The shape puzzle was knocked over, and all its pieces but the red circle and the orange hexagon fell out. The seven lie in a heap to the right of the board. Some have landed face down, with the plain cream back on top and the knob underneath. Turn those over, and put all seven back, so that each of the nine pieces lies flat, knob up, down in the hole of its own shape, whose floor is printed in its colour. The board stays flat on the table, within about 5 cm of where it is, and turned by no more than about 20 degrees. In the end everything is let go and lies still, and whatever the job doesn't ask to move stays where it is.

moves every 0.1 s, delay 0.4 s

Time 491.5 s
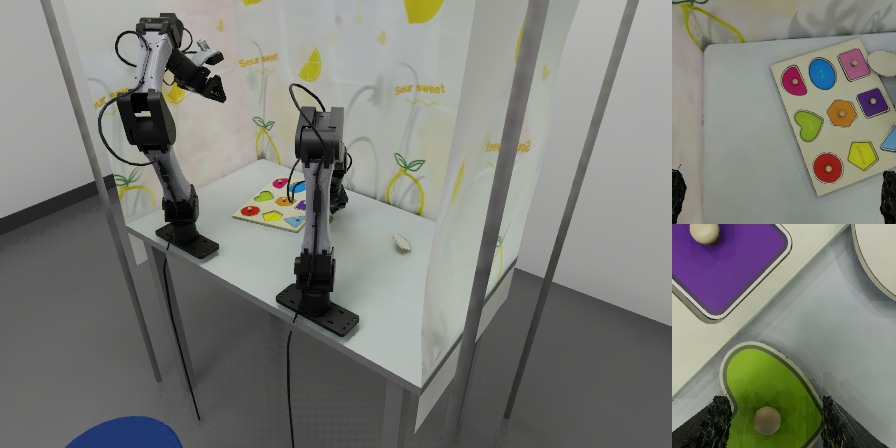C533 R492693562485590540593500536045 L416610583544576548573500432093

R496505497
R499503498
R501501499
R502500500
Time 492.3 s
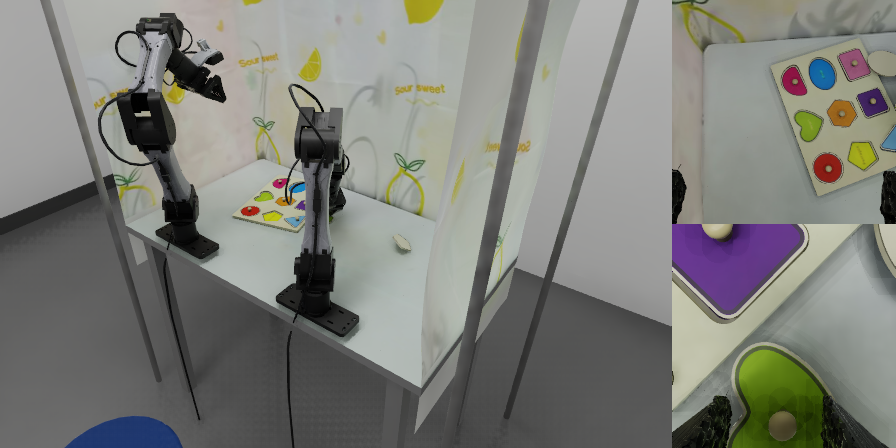C533 R490695561484591539593501536045 L416610583544576548573500432093

hold
R500499500501500499460
R500500500501500499460
R500499500501500500477
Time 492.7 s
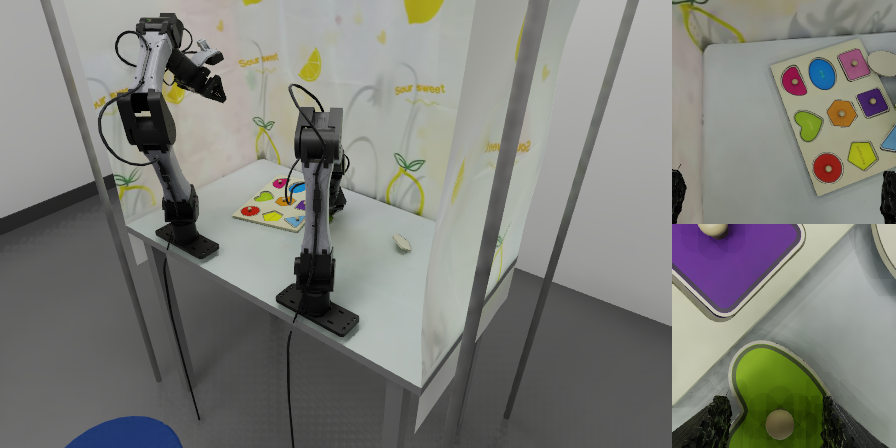C533 R490695561485591539593500536045 L416610583544576548573500432093

R500499500500499500491
R500499500500500500491
R500499500500500500491
R499489500
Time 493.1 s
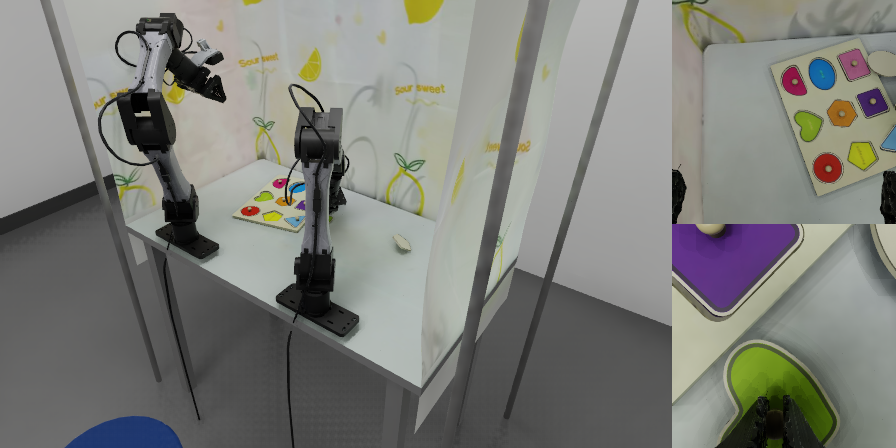C533 R491695561485591540593500535010 L416610583544576548573500432093

R499478500
R490471506500505501491
R481463513500510502491
R473462521502512503491
R471465525503514504491
R472472524502515504491
R475479522501517504491
R476486521499517504491
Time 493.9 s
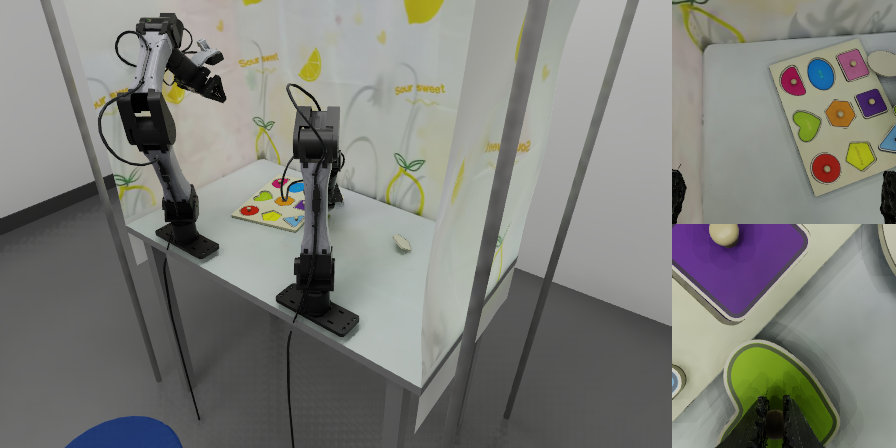C533 R487692562487592538595501532010 L416610583544576548573500432093

R476493520497517503491
R476496520497517503491
R476496520497517503491
R477495520498517503491
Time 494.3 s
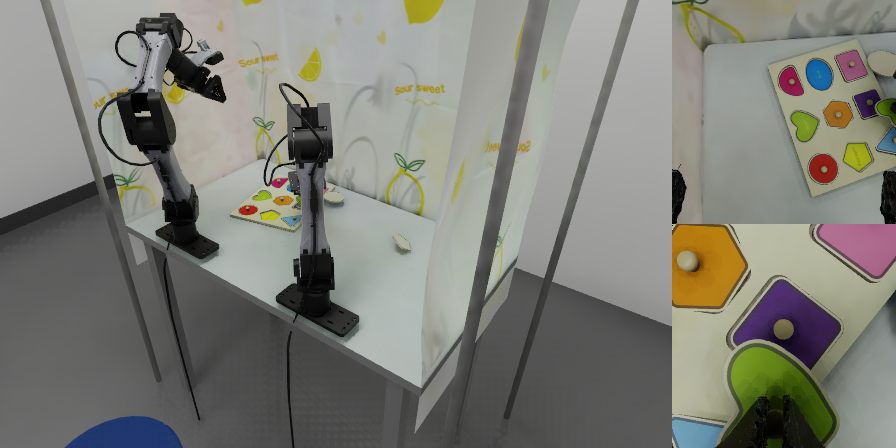C533 R476684570487589544598504522010 L416610583544576548573500432093

R477496521498518503491
R477497520498518503491
R476498520498517502491
R477499519498517502491
